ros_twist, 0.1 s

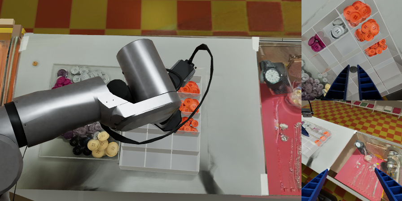R 239 -410 223, 73 32 -61, 39 -92 -1, 102. L 395 -15 62, 11 -8 -99, -63 -78 -1, 16. Camera 126 19 888, 35 -2 -93, -6 -100 0

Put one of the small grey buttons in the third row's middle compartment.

right_twist: {linear: {x: 0.000, y: 0.000, z: 0.000}, angular: {x: 0.00, y: 0.00, z: 0.00}}
right_gripper: {position: 0.102}
left_twist: {linear: {x: -0.002, y: -0.013, z: -0.061}, angular: {x: 0.00, y: 0.00, z: 0.00}}
left_gripper: {position: 0.002}
